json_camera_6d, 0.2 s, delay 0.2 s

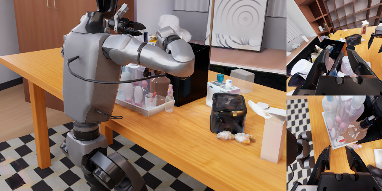R 28 -69 1258, -27 51 82, 88 -22 42, 37. L -7 -259 1383, 96 24 -15, -27 61 -75, 45. Camera 530, 1 -94 -35
{"right": {"position": [0.028, -0.069, 1.258], "rotation": [-0.395, -0.830, 0.393, 0.879, -0.218, 0.424], "gripper": 0.037}, "left": {"position": [-0.007, -0.259, 1.383], "rotation": [0.088, -0.756, -0.649, -0.272, 0.608, -0.746], "gripper": 0.045}}

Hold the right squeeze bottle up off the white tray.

{"right": {"position": [0.020, -0.063, 1.282], "rotation": [-0.465, -0.779, 0.420, 0.835, -0.228, 0.501], "gripper": 0.036}, "left": {"position": [0.009, -0.263, 1.368], "rotation": [0.050, -0.715, -0.698, -0.311, 0.653, -0.691], "gripper": 0.044}}
